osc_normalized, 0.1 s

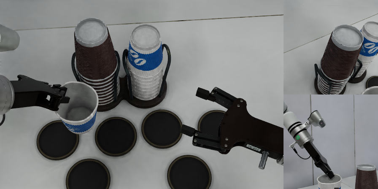R 354 -52 248, 48 88 0, 88 -48 1, 63. L 434 175 208, 44 -44 -78, -59 -80 12, 4. Camera 110 57 782, 47 -4 -88, -8 -100 0

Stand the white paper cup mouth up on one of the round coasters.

[0.000, 0.000, 0.000, 0.000, 0.000, 0.000, -1.00, 0.020, 0.104, -0.120, -0.011, 0.010, -0.010, 1.00]
